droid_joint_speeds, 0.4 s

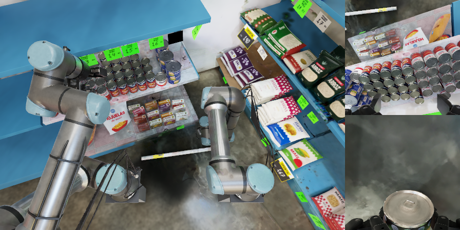R joints 90 3 98 -199 -110 67, 486 -265 45, 14 -35 -93, 93 37 0, 66. L joints 73 -127 112 -102 -82 -16, 367 375 932, 47 1 -88, -3 100 0, 88. Camera -148 40 1589, 45 1 -89, 0 -100 -2

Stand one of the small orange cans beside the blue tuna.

[-0.13, -0.52, 0.23, 0.34, 0.35, 0.02, 0.70, 0.00, 0.00, 0.00, 0.00, 0.00, 0.00, 0.00]
